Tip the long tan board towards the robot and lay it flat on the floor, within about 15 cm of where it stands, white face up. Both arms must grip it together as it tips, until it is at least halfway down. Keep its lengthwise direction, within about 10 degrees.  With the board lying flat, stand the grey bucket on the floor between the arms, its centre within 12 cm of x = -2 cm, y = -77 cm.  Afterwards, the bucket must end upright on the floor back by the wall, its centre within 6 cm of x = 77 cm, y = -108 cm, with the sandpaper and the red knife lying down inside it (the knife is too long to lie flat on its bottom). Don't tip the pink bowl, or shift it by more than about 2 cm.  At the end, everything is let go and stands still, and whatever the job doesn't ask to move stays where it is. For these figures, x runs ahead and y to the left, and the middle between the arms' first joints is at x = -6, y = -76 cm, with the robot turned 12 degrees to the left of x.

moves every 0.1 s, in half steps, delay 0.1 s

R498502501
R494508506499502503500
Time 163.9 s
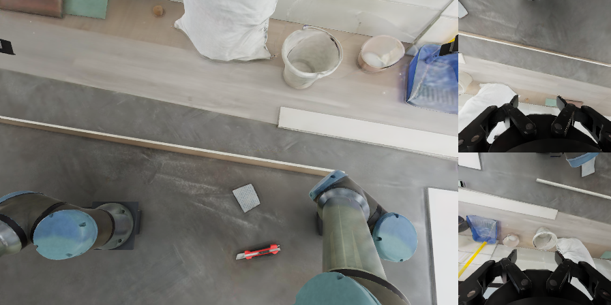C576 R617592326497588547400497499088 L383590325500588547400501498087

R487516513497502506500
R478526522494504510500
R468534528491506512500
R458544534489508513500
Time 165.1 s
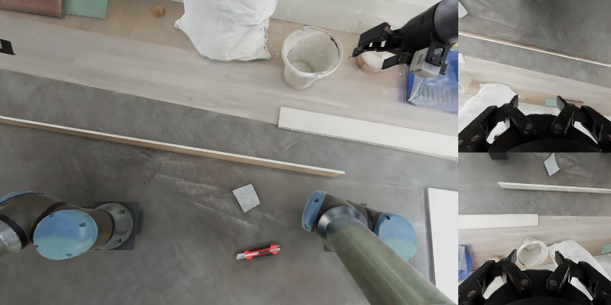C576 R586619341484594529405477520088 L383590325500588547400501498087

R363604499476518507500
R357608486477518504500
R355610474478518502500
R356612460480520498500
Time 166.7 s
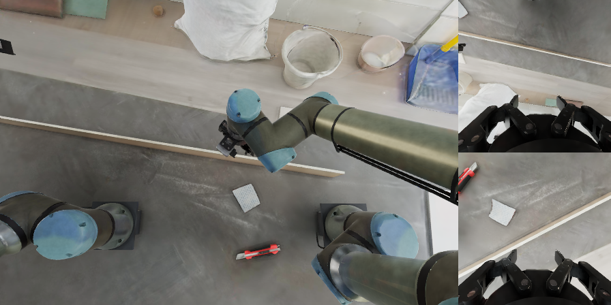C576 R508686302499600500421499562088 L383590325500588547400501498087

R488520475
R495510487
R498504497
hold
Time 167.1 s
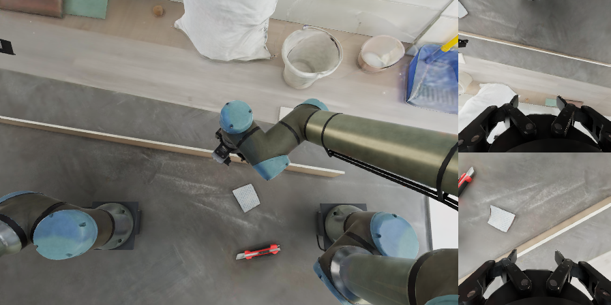C576 R505689297500600500423500563088 L383590325500588547400501498087

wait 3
L499502503
L493510511498502504500
L484520524495506508500
L473534537493510511500
L465544546489512513500
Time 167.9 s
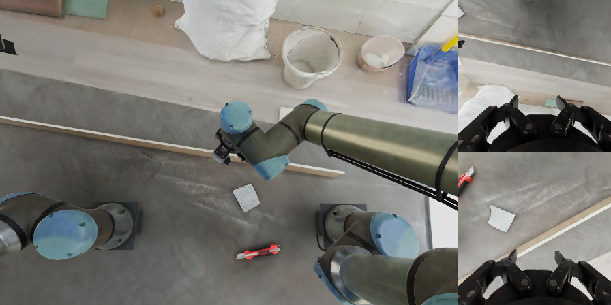C576 R505690297500600500423500563088 L380593328498589545400497501087

L453558553488514514500
L439572559483516515500
L424582561483518515500
L412598559479520515500
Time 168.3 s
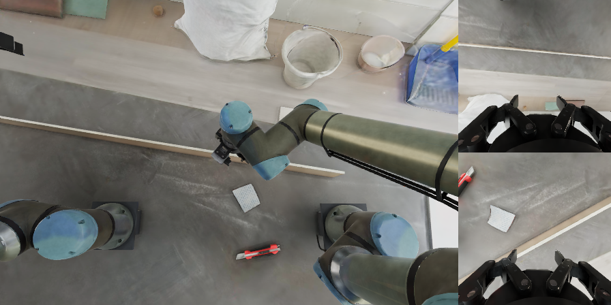C576 R505690297500600500423500563088 L372603337494592538401489510087

L400608554479522515500
L387622545478524513500
L379628534477526509500
L372640519476526507500
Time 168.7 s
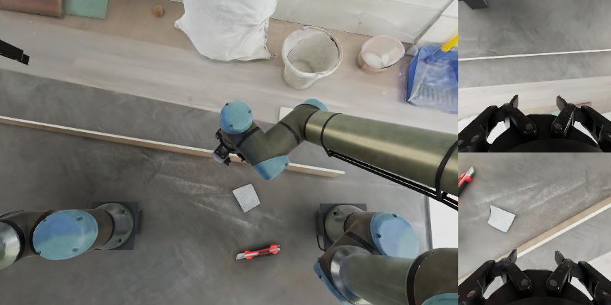C576 R505690297500600500423500563088 L354623346490596526405483526087

L370644507476526503500
L369648491478526502500
L373648477480526498500
L379646464482524497500
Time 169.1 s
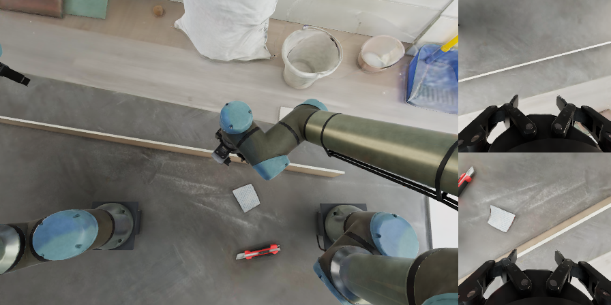C576 R505690297500600500423500563088 L330649347491599513411486543087

L390640455483522494500
L402632448484520493500
L416616447489518493500
L428602449491516493500
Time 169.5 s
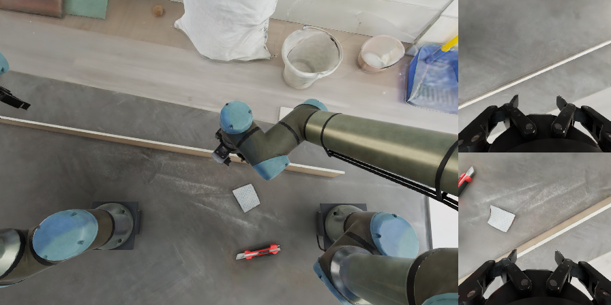C576 R505690297500600500423500563088 L311674339496600504418494556087

L446584455494512494500
L461564465495510496500
L478538478498506497500
L491518489
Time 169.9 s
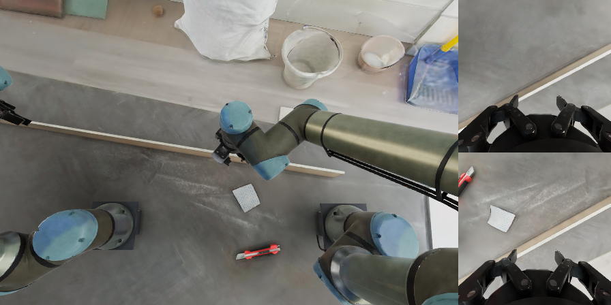C576 R505690297500600500423500563088 L301689331500600500422500563087

L498504497
hold
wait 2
R500504500502514499500 L500506500500514500500
R499510498502530499500 L501512502500530500500
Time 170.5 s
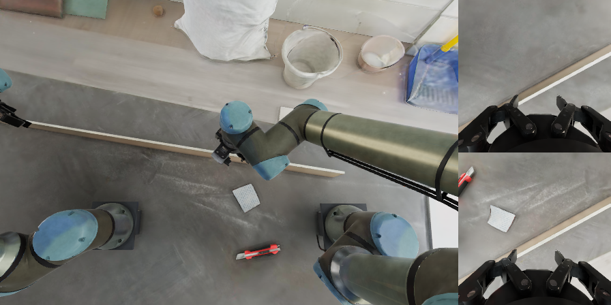C576 R505690297500600500423500564088 L300689330500600500423500564087

R501516497500542500500 L499518503500542500500
R501516497498542501500 L499518503500542500500
R500516500498542501500 L501516502498542501500
R500514500500542500500 L501516502498542501500
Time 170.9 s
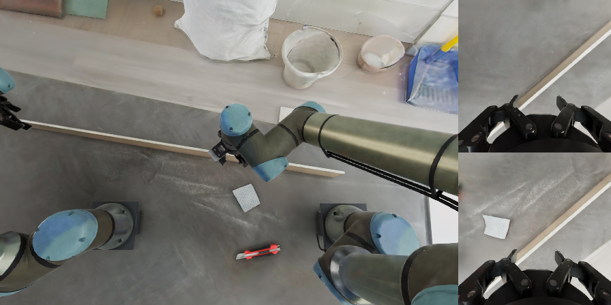C576 R505693297500600500443500582088 L300692331500600500443500582087

R500516500500542500500 L501516502500542500500
R500516500500542500500 L501518502500542500500
R500516500500542500500 L501516502500540500500
R499516498500542500500 L501518502500542500500
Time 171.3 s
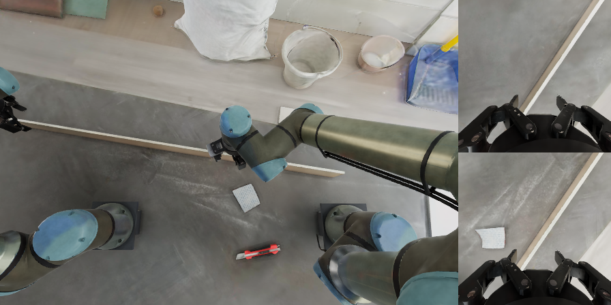C576 R505695297500600500463500593088 L301695331500600500463500593087

R499516498500542500500 L500516500500542500500
R499516498500540500500 L500518500500540500500
R500510500500526500500 L500510500500526500500
R500508500500524500500 L501512502500524500500
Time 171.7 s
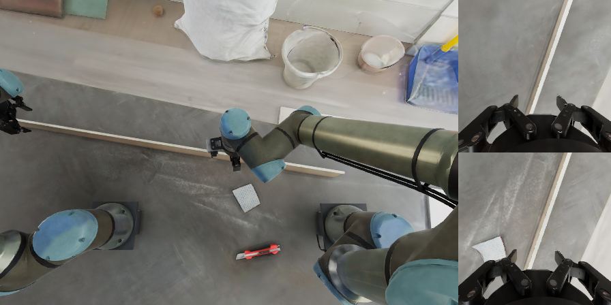C576 R505698297500600500487500599088 L301697331500600500488500599087

R500508500500526500500 L500510500500526500500
R500510500500528500500 L500512500500526500500
R500510500500526500500 L500510500500524500500
R500508500500524500500 L500510500500522500500
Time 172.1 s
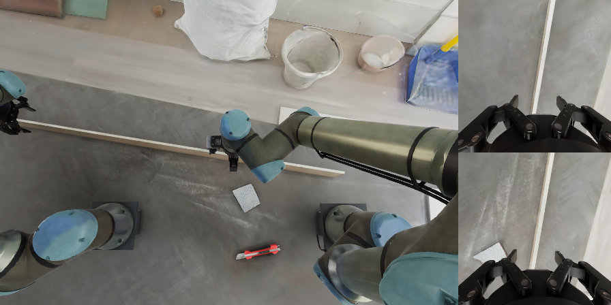C576 R505700297500600500504500600088 L301699331500600500504500600087

R500508500500524500500 L500510500500524500500
R500506500500518500500 L500508500500518500500
R500506500500510500461 L500508500500510500460
R500506500500504500461 L500508500500504500460
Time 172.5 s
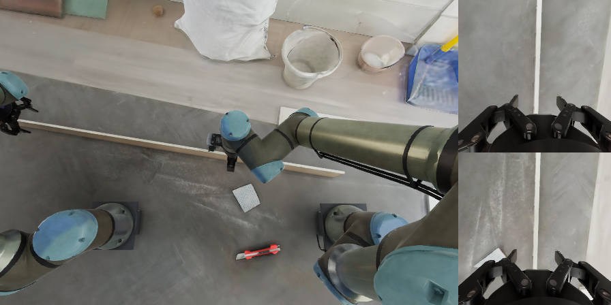C576 R505701297500600500516500599087 L301700331500600500516500599087

R500508500500500500462 L500508500500500500461
R500506500500500500479 L500506500499500498477
R500506500500500500494 L500506500499500498494
R500506500 L500506500
